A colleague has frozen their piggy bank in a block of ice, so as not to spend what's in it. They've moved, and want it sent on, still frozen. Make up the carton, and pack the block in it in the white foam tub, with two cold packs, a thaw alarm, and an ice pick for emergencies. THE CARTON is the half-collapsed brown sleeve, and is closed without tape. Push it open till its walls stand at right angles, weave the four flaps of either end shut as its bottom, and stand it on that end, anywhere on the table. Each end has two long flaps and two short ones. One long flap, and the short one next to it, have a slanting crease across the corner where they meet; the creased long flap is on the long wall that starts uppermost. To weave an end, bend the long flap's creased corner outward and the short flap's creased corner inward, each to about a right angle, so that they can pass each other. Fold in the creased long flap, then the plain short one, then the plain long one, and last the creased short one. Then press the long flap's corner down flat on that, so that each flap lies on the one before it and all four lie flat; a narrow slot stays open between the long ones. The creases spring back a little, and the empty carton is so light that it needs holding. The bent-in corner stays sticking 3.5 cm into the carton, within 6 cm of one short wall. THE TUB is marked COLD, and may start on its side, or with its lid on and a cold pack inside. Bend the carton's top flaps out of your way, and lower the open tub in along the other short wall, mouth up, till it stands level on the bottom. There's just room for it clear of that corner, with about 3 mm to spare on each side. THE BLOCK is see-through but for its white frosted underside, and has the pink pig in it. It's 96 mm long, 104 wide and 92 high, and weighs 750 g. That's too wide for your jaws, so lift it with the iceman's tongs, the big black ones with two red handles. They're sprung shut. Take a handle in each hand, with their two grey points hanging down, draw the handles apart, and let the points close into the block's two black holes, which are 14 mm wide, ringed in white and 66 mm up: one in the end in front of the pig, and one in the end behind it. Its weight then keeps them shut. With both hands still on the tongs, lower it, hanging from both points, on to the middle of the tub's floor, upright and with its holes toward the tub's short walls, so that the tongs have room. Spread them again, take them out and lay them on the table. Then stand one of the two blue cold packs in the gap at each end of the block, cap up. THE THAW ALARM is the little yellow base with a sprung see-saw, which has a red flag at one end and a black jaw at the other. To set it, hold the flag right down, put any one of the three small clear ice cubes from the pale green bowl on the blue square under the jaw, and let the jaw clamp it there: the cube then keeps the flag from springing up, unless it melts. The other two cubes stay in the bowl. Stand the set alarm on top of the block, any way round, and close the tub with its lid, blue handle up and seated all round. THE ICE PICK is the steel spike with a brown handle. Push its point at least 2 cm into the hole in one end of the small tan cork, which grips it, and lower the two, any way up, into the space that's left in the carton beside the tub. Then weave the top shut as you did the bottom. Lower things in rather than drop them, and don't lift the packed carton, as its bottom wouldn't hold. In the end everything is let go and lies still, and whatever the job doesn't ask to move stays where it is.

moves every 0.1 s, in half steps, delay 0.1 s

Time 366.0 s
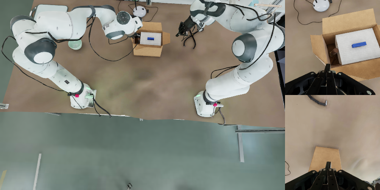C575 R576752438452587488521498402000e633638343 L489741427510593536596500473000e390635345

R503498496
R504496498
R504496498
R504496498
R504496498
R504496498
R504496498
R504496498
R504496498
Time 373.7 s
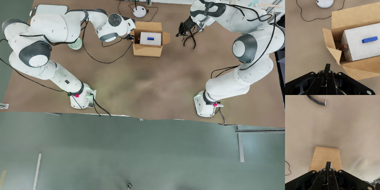C575 R576752438452587489520498402000e633637342 L480746425511593535596499472000e386634341

L567532450
L566530457
L562530464505496502500
L550538479505496502500
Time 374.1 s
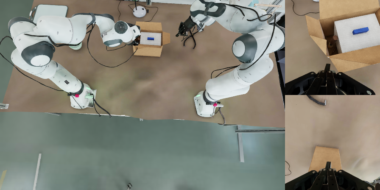C575 R576752438452587489520498402000e633637342 L488751415511593534596499471000e389635343

L538548487505496502500
L530554501
L527554509
L531540525
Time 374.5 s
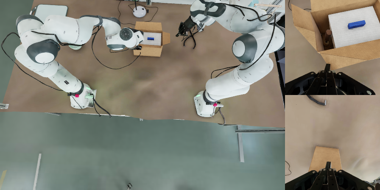C575 R576752438452587489520498402000e633637342 L492758413510593535596500472000e394637347

L534528536
L529514535
L523506531
L513480516
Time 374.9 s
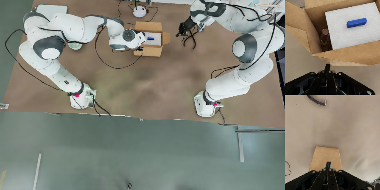C575 R576752438452587489520498402000e633637342 L495762415510593534596500472000e397638351

L506458504
L506436490
L506420477
L525428465
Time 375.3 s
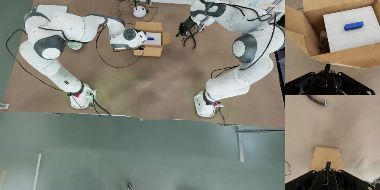C575 R576752438452587489520498402000e633637342 L498758414511593534596498473000e397638351

L545444457
L544466462
L557484462
L567494464
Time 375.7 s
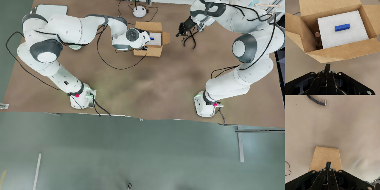C575 R576752438452587489520498402000e633637342 L504751408512593536596499470000e397637348

L575500466499494503500
L567504477
L562504484
L554502491504494503500
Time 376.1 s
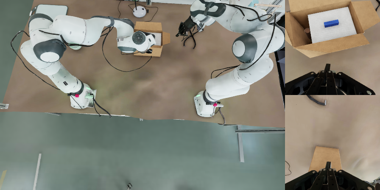C575 R576752438452587489520498402000e633637342 L513751401512593534596499471000e402639350

L546498494505494502500
L542496494507494501500
L535494498507496501500
L526494502505496502500
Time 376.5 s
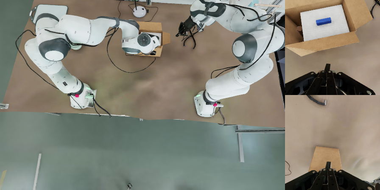C575 R576752438452587489520498402000e633637342 L519752398512594533596499471000e405641352

L518498509505496502500
L514504513505494502500
L513510516507494501500
L511512517507494501500
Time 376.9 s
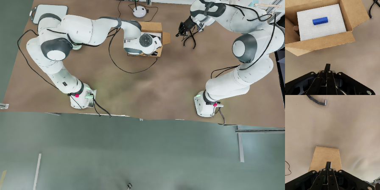C575 R576752438452587489520498402000e633637342 L520753398511594533596499471000e407642353

L513512516507496501500
L512506514507496501500
L512500514507496501500
L511496512506496499500
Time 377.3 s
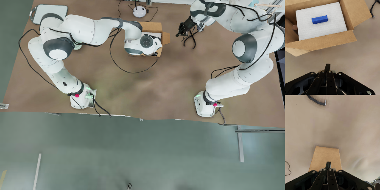C575 R576752438452587489520498402000e633637342 L521755399511594533596499471000e408642354

L509492513506496499500
L507492514506496499500
L506492512506496499500
L506494512506496499500
L506494512506496499500
L506494512506496499500
L506494512506496499500
L506494512506496499500
L505494511504496500500
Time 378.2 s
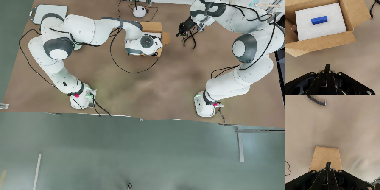C575 R576752438452587489520498402000e633637342 L521755399511593535596499472000e409643354

L504498507
L502500504
hold
hold
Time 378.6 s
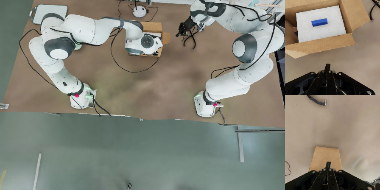C575 R576752438452587489520498402000e633637342 L522754400511593535596499472000e409643355

hold
L502510513
L505524522
L509512545
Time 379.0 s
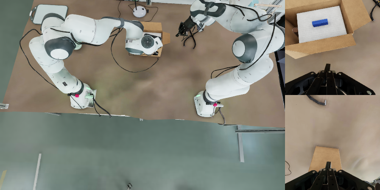C575 R576752438452587489520498402000e633637342 L522755401510593536596500473000e410643356

L511496566
L513470579
L512450586
L509454588
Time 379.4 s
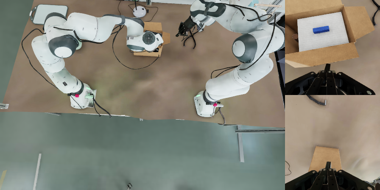C575 R576752438452587489520498402000e633637342 L523753411510592537597500474000e411645359

L506466587
L505500585494504501500
L504526583494504501500
R489520497 L506540573494504501500
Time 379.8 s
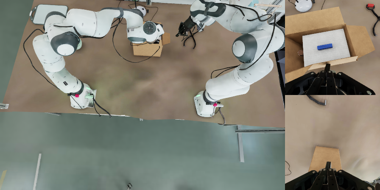C575 R576752438452587489520498402000e633638342 L523749424509592539597501475000e412647362

R479538495 L509540563493504499500
R467564492 L512536550495504498500
R455584491501502502500 L511530544496506497500
R444566495 L510520529496506497500
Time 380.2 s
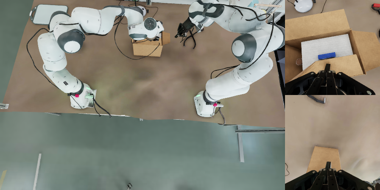C575 R573757436452587488521498402000e632638344 L524755432508592537597501476000e415650367

R437540496 L507512519496506497500
R435496500 L505506511497506499500
R432460503 L504502507499506498500
R430434509503506501500 L501482497499506498500
